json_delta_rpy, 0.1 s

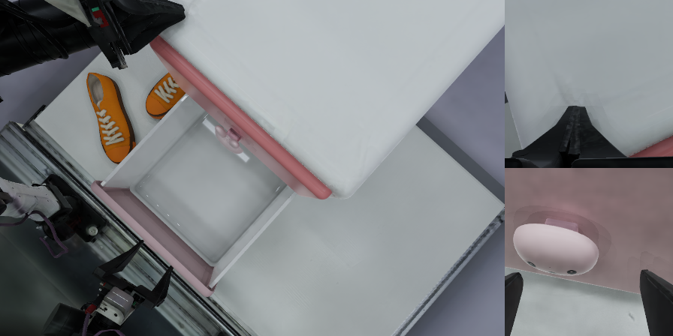R 118 42 178, 97 20 -14, 20 -98 5, 81. L 454 195 508, 91 -40 -15, -40 -92 0, 0. Camera 364 -12 870, 4 4 -100, 68 -74 0

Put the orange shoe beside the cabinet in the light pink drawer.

{"right": {"position": {"x": -2.4, "y": -3.3, "z": 0.3}, "rotation": {"roll": -0.1, "pitch": 0.1, "yaw": 1.4}}, "left": {"position": {"x": -5.4, "y": 3.8, "z": 2.1}, "rotation": {"roll": -0.3, "pitch": 0.1, "yaw": 1.0}}}
